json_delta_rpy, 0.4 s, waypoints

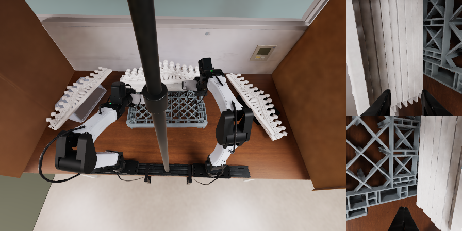R 413 -156 209, 44 15 -88, 89 9 46, 0. L 387 206 192, 83 -10 -54, -55 -1 -84, 29. Camera -145 -47 863, 50 2 -86, 5 -100 0

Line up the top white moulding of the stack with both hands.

{"right": {"position": {"x": 32.0, "y": 3.8, "z": -12.0}, "rotation": {"roll": -0.2, "pitch": 3.1, "yaw": 0.5}}, "left": {"position": {"x": 5.3, "y": 2.0, "z": 20.6}, "rotation": {"roll": -1.3, "pitch": 14.7, "yaw": 2.1}, "grip": 0.17}}
